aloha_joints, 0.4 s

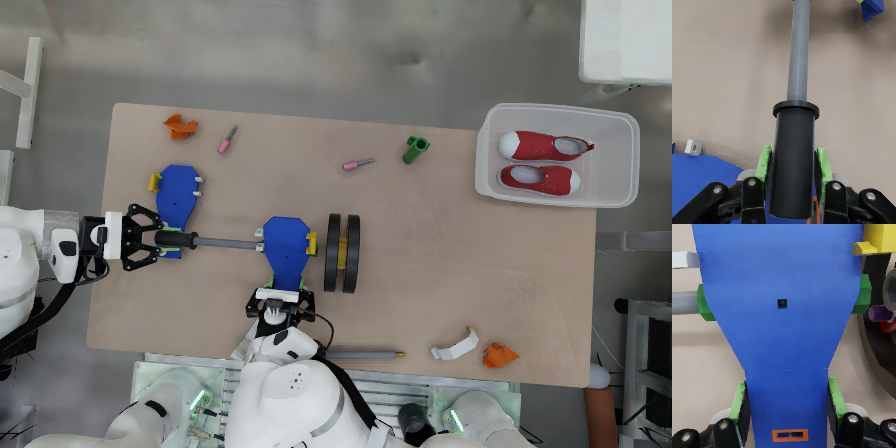R joints 13 21 56 -121 -73 124 116, 350 110 63, 64 0 -77, 1 -100 0, 59. L joints -4 -8 21 -143 -48 113 135, 423 366 79, 0 -73 -69, -100 -1 1, 33. Camera 448 11 819, 5 0 -100, 8 -100 0
[-0.068, -0.148, 0.360, -2.497, -0.831, 1.970, 2.356, 0.39, 0.233, 0.364, 0.975, -2.109, -1.277, 2.159, 2.032, 0.70]

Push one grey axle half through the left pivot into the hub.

[-0.083, -0.163, 0.342, -2.514, -0.848, 1.993, 2.343, 0.00, 0.233, 0.364, 0.975, -2.109, -1.277, 2.159, 2.032, 0.22]
